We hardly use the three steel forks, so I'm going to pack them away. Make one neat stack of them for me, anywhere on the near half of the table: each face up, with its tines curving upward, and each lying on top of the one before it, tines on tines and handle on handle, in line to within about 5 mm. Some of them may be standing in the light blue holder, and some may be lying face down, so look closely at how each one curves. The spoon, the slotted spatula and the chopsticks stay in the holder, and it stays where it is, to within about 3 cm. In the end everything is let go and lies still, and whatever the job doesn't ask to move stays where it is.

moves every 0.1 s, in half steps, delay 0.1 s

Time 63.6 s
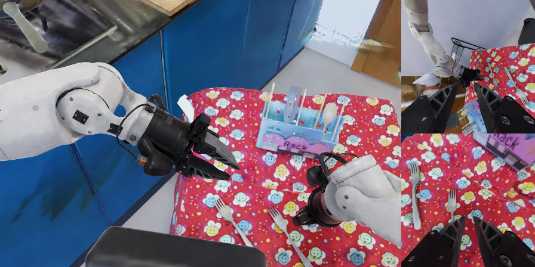C553 R561698338489596528591498542019e611602266 L515638332584549476448585493031e392603308

R417532524498498501500e463522575
R460516509e480512535
R492504506
R500500504
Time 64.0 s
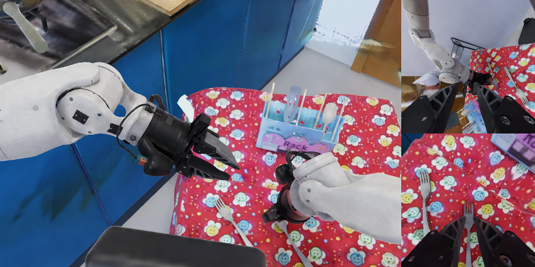C553 R549703341489596526590499543019e606605277 L515638332584549476448585493031e392603308

hold
hold
hold
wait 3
R499506498500500500513
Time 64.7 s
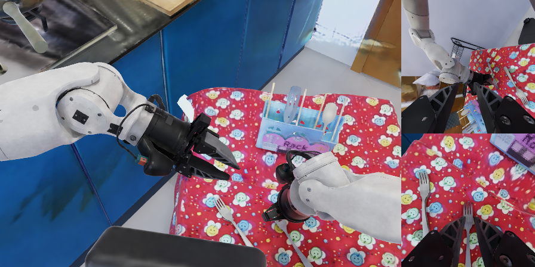C553 R549703342489596527591499542019e606605277 L515638332584549476448585493031e392603308

R501512497501500502513
R503514497500500500508
R505514496
R503514497
